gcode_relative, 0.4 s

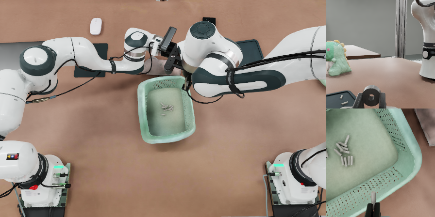R 333 -89 167, 1 2 -100, 91 -42 0, 5. L 466 -144 147, -41 -91 0, -91 41 0, 21. Camera -94 18 1035, 35 0 -94, -1 -100 -1

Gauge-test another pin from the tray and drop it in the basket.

T1 G91 G1 X-29.3 Y44.3 Z-61.4 A-0.5 B0.1 C-2.4 S0.5
T2 G91 G1 X0.8 Y1.9 Z0.4 A0.1 B-0.1 C0.0 S0.0
